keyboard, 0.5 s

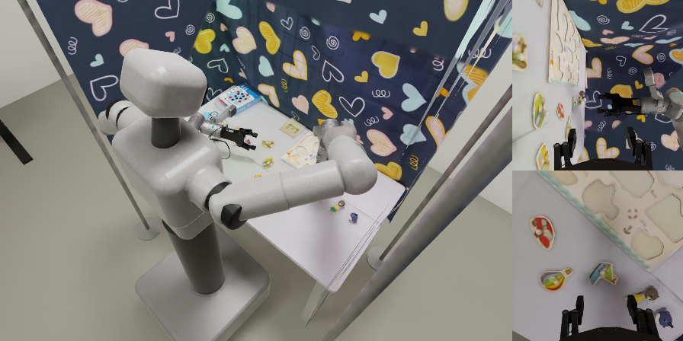R 235 1011 718, 0 100 2, 100 0 3, 59. L -9 1000 904, 95 9 -30, 9 -100 -1, 69. Camera 1118, 0 80 60, 100 0 0

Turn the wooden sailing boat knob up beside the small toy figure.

esc
